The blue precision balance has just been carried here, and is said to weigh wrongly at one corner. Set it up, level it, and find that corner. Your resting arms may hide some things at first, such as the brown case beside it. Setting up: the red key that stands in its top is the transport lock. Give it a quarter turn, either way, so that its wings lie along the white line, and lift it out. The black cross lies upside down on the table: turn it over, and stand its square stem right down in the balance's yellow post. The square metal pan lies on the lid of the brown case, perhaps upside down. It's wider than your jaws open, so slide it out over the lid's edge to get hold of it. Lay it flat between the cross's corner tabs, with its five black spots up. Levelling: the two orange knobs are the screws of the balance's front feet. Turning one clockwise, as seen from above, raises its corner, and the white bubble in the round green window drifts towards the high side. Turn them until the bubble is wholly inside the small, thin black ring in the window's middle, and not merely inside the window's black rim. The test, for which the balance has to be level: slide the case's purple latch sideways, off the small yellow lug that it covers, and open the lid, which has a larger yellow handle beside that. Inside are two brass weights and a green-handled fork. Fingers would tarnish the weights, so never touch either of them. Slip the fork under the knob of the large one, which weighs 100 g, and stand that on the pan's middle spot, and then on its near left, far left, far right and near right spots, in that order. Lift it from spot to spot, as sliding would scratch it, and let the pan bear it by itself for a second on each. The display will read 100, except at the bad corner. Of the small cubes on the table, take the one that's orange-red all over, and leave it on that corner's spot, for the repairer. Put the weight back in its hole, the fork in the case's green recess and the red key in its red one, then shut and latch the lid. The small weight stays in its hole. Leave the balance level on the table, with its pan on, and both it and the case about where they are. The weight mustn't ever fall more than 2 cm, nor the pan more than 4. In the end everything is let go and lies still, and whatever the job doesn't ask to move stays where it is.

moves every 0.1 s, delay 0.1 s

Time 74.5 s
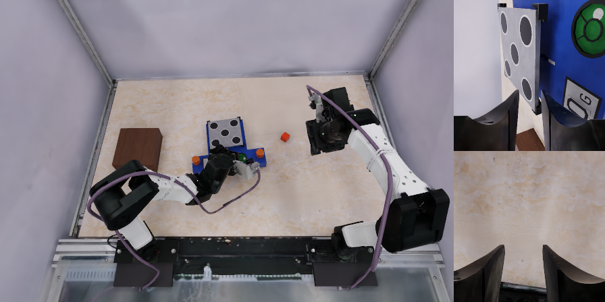C561 R565708365494591542598498520040 L488723378536539585512589455024

hold
hold
hold
L499499499497494496525
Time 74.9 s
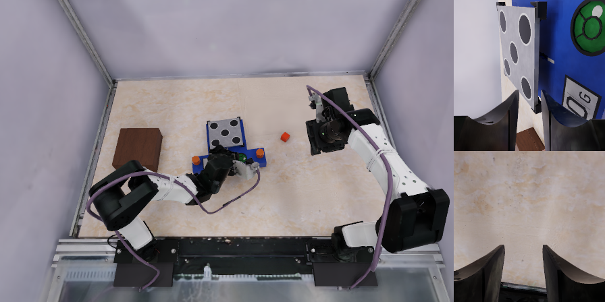C561 R565708365494591542598498520040 L488723378535539585511588455024

L497497498493488491525
L495495497490483487518
L496488499489479484500
L495484500489477482500
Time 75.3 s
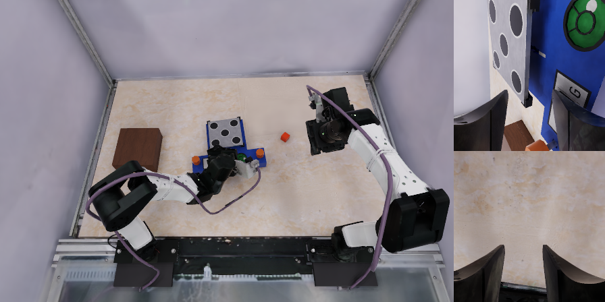C561 R565708365494591542598498520040 L486724376529544585520584450049

L493487499488477482500
L491491496487477483500
L490494495486477484500
L490493496487476484500
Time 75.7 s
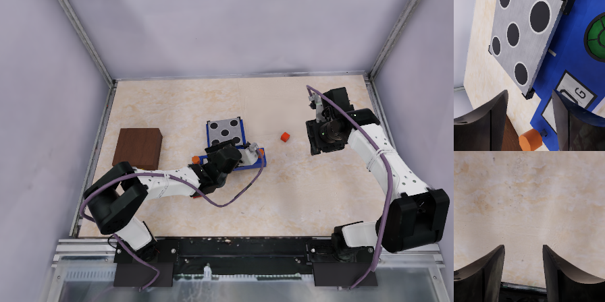C561 R565708365494591542598498520040 L486721375520549585544573447049

L490492496487476484500
L487492497488475484500
L486493497488474485500
L486494497488474485500
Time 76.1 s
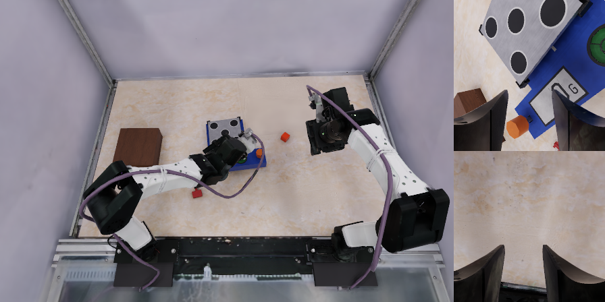C561 R565708365494591542598498520040 L484719374511557581565558450049

L488494496488474485500
L488497496488475485500
L489500495488475485500
L490503494487475485500
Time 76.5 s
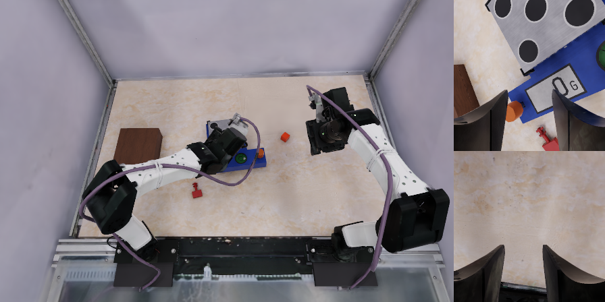C561 R565708365494591542598498520040 L482716373502563577583542464049

L491504494487475485500
L492504495487475485500
L492504494487475486500
L493503494488475486500
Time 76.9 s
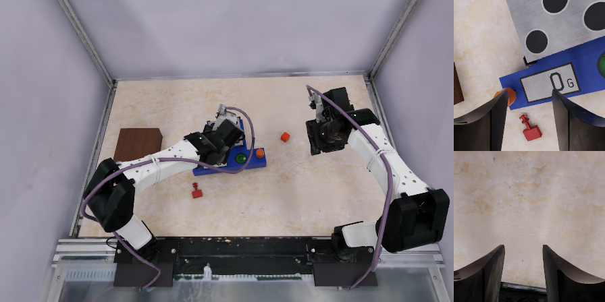C561 R565708365494591542598498520040 L480715372494570571595526482049

L494503494488475486500
L493503494488475486500
L493503494488475486500
L493503494488475486500
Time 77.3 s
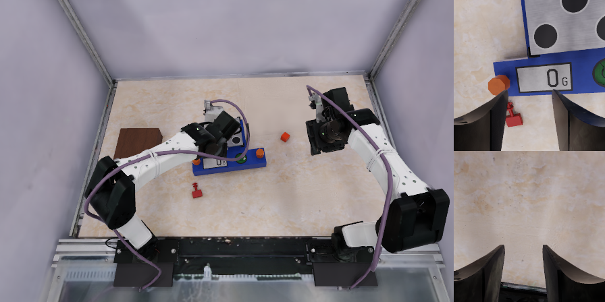C561 R565708365494591542598498520040 L478714371489577563599511503049

L494503494489475486500
L494503494489475486500
L494503494489474486500
L494503495489474487500
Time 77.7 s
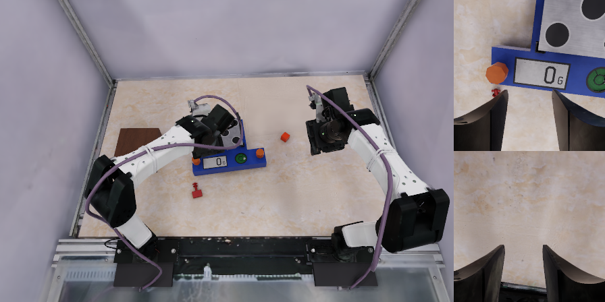C561 R565708365494591542598498520040 L476714370487583554596498526049

L495503495489474487500
L495503495488474487500
L494504494488474487500
L494503494488474487500
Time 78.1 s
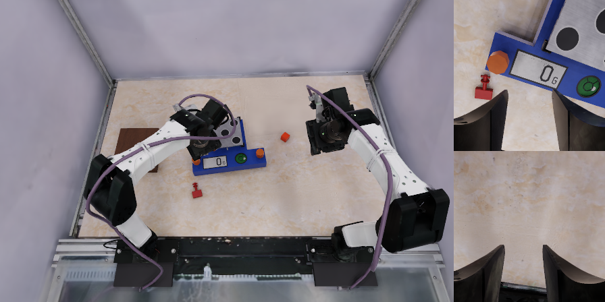C561 R565708365494591542598498520040 L475713369486588544586489550049

L494503494488474487500
L495503495488474487500
L495502495488474487500
L495503495488474488500
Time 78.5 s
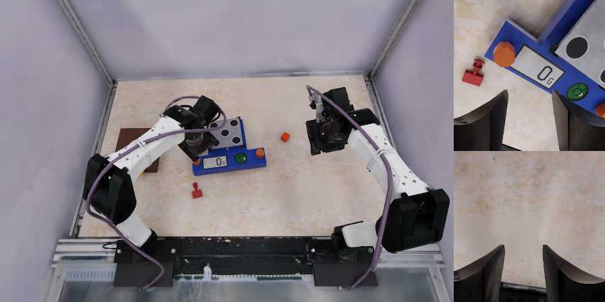C561 R565708365494591542598498520040 L473714368487593534569484571049

L495503495487474488500
L494504495487474488500
L493504495486474488500
L492506495485475488500
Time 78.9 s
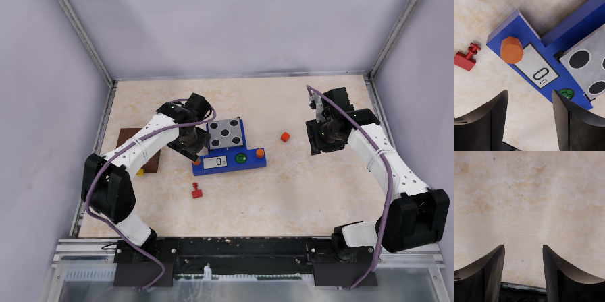C561 R565708365494591542598498520040 L471714368491597524547483587049

L493508495484477489500
L494508494486482491500
L495510493486486493500
L495509493486488494500
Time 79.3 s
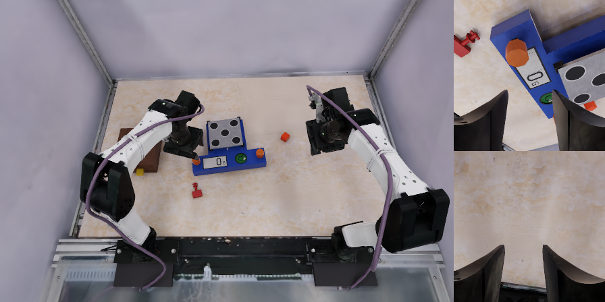C561 R565708365494591542598498520040 L469714370497599514526487596049

L494510493485488494500
L493511493485488494500
L496508493488492495500
L498505493491496497500
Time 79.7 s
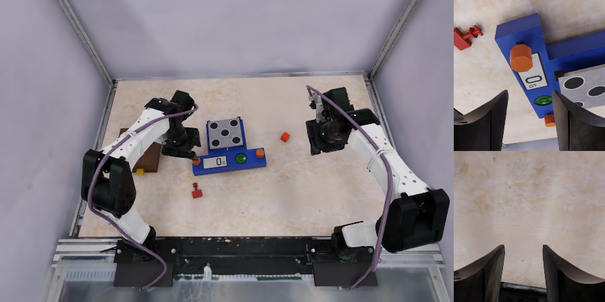C561 R565708365494591542598498520040 L467716370501600507514493599049

L500504492492498498500
L500504493493499499500
L499504493493499499500
L499504493493500499500
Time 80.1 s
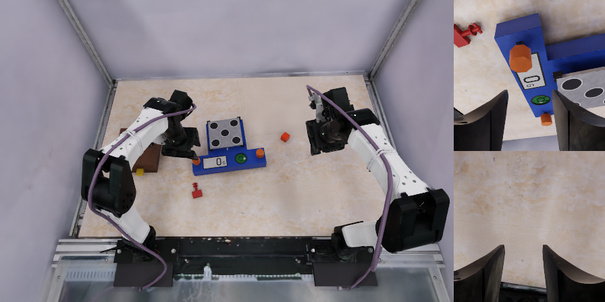C561 R565708365494591542598498520040 L467716370502600506511494599049

L499503494494500499500
L499501497496500500500
L500498499
L500497500
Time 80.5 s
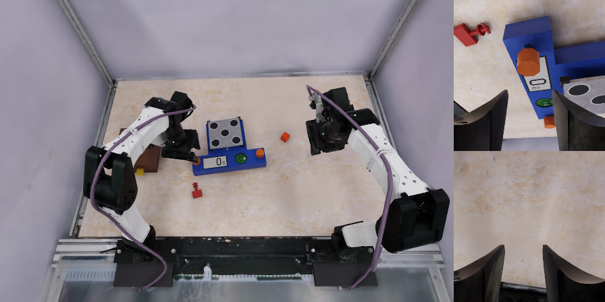C561 R565708365494591542598498520040 L467718368502600500510500599049

hold
hold
hold
hold
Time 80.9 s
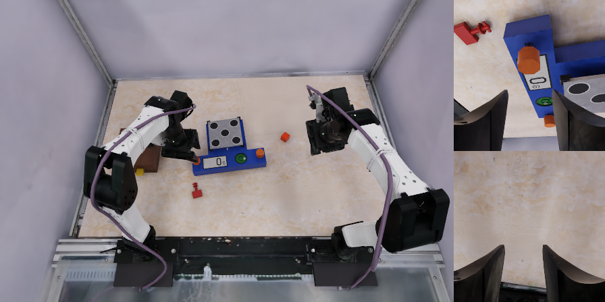C561 R565708365494591542598498520040 L467717368502600499510501599049

L500507501
L501515501501499500500
L500515500
L500520499
L501519500
L501520501501498500500
L501517501
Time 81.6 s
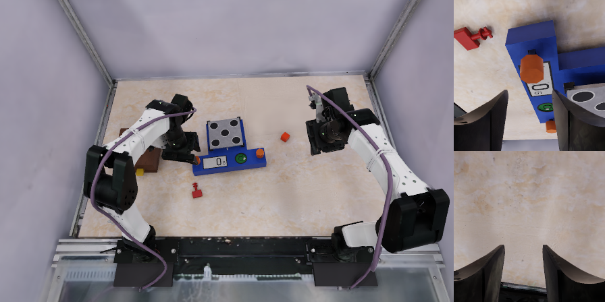C561 R565708365494591542598498520040 L466721367502600499510501599049

L501516502
L502515502
L502517501
L501518500
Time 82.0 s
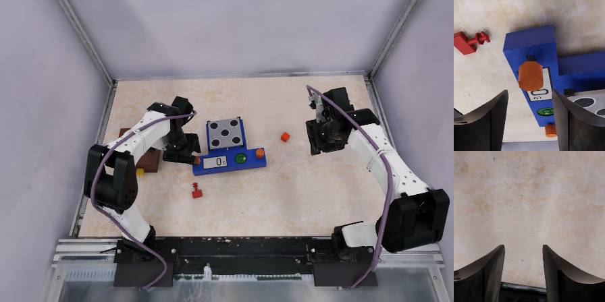C561 R565708365494591542598498520040 L466723368502600499510501600049

L501518500500498500500
L501515500
L501512500
L501509500
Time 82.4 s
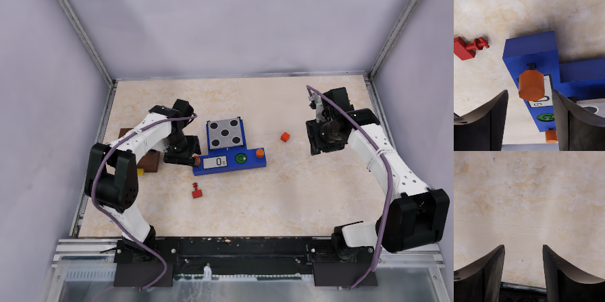C561 R565708365494591542598498520040 L466726368502600499509501600049

L501508499
L501507498
L501504499
hold
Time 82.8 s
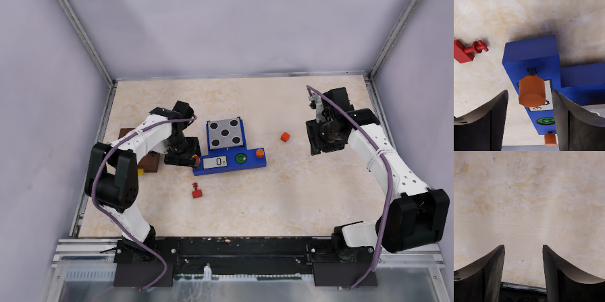C561 R565708365494591542598498520040 L466728368502600499508501600049

hold
hold
L500500499500500500473
L500500499500500500473
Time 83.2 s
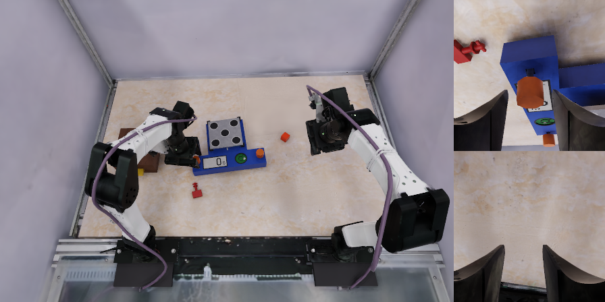C561 R565708365494591542598498520040 L466728368503600500507500600045

L500500499500500500480
hold
L500500499500508500500
L500500499501516500500
L500500499502532501506
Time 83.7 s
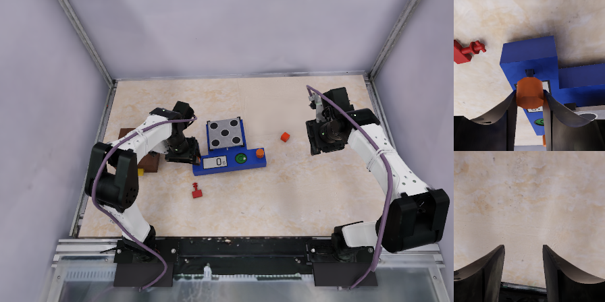C561 R565708365494591542598498520040 L466728368503600500508500600026

L500500499502546501500
L500500499502556502500
L499500498503560502500
L499500499503562502500
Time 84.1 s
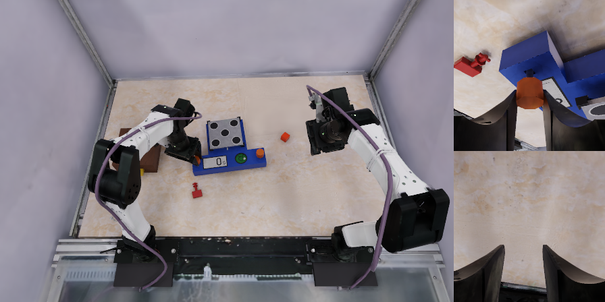C561 R565708365494591542598498520040 L466728368502600501542498591026

L500499498504563501500
L499499498504565502500
L499499498504565502500
L499499498504566502500
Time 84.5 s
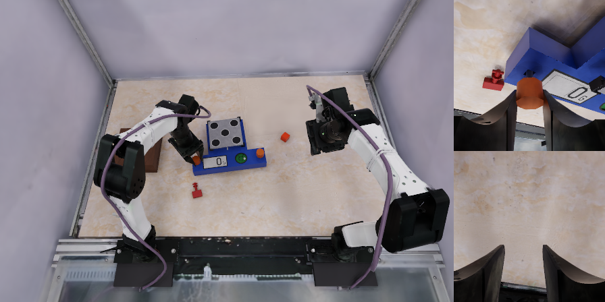C561 R565708365494591542598498520040 L466729367503600503583496556026

L499499498503566502500
L499499498503565502500
L498500498503565502500
L498499498503565502500
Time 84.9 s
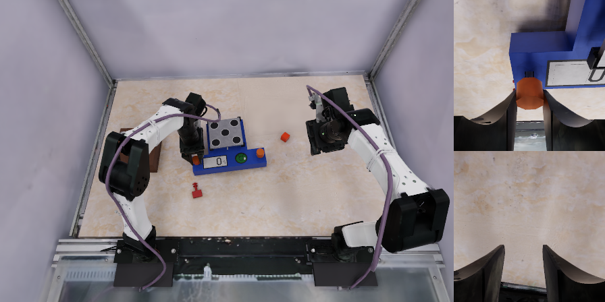C561 R565708365494591542598498520040 L465729367504600506600495502026

L498500498502565503500
L498500499502565503500
L498500499502565503500
L498499499502564503500
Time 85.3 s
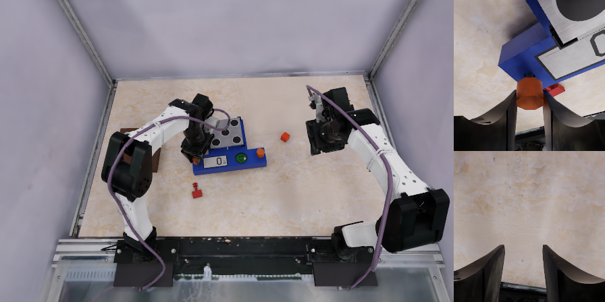C561 R565708365494591542598498520040 L465729368507600507585497448026

L498499498502564503500
L498499498502564503500
L498499498503564503500
L497499497502548502500
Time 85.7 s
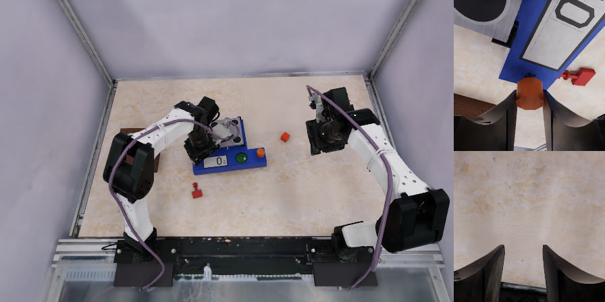C561 R565708365494591542598498520040 L464729368508600505545500410027

L497499497501532502500
L497499497500518501500
L497499497500510501500
L497499497500507501500
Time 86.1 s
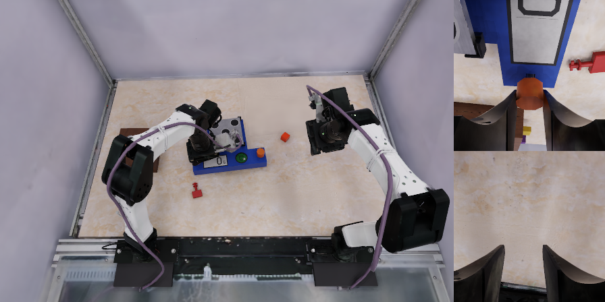C561 R565708365494591542598498520040 L464729369509600504516502401027

L497499497500505501500
L497499497500505501500
L497499497500504501500
L497499497500504501500
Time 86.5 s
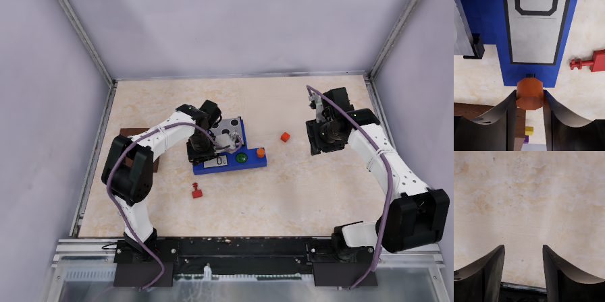C561 R565708365494591542598498520040 L464729369509600504514502401027

L497499497500504501500
R492501501499505501508 L497499497500504501520
R484502502497510502508 L498499497500504501520
R477503504495515503506 L498494498500503501517
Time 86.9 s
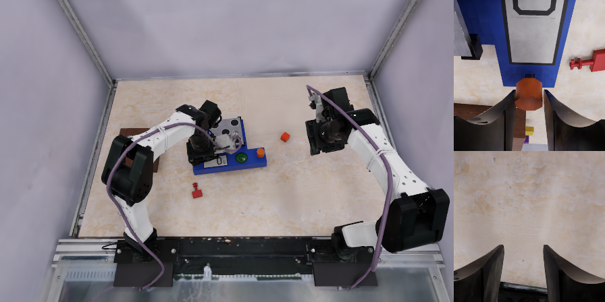C561 R564708364493591542598498519044 L464729368509600503513502401037

R475502506495519502500 L500487501
R478499507495521501500 L499472501502499499500
R481497506496522501500 L497457501503496497500
R489496504497518500500 L498457502504496497500
